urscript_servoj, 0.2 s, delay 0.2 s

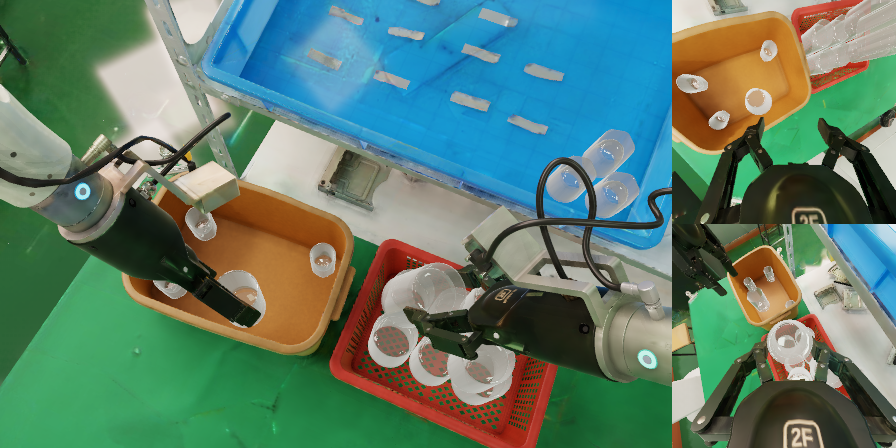R joints 143 -50 -117 80 -42 -53 51, 446 -49 255, 16 59 -79, 89 -43 -14, 65. L joints -139 40 103 -80 61 80 -97, 372 176 205, 3 -41 -91, -35 -86 37, 90. Camera 248 -7 886, 36 13 -92, 35 -94 0
servoj([2.4928, -0.8731, -2.0484, 1.4025, -0.7312, -0.9191, 0.8885]) # right
rq_move(81) # right
servoj([-2.4238, 0.6933, 1.8016, -1.4009, 1.0640, 1.3884, -1.6897]) # left
rq_move(14) # left

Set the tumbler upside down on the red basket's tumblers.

servoj([2.5449, -1.1582, -2.1239, 1.2457, -0.8266, -0.9694, 1.0941]) # right
rq_move(190) # right
servoj([-2.4262, 0.9597, 1.9079, -1.3831, 1.2247, 1.3773, -1.9040]) # left
rq_move(13) # left
